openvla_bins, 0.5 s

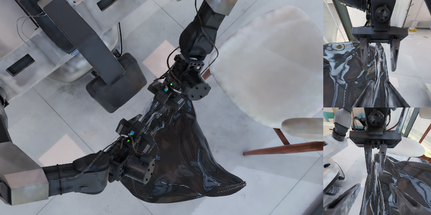R -43 48 739, 43 -46 78, 81 57 -11, 58. L -20 15 746, -46 71 53, -80 -59 9, 19. Camera 1253, 0 -16 -99

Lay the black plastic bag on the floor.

132 125 133 128 129 126 42 128 128 128 128 128 128 0
